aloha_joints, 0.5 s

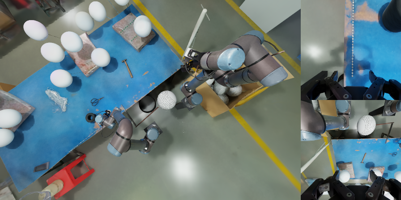R joints -2 -73 -33 -163 62 90, 263 -194 811, 48 -2 -88, 2 100 -1, 87. L joints 113 -62 117 -145 -90 112, 435 608 53, 0 0 -100, 100 2 0, 88. Camera 134 157 1486, 12 -5 -99, -61 -79 -4
[1.966, -1.082, 2.036, -2.534, -1.563, 1.956, 1.00, -0.035, -1.282, -0.583, -2.840, 1.080, 1.569, 1.00]

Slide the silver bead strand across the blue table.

[1.969, -1.069, 2.038, -2.547, -1.563, 1.960, 0.54, -0.035, -1.282, -0.583, -2.840, 1.080, 1.569, 1.00]
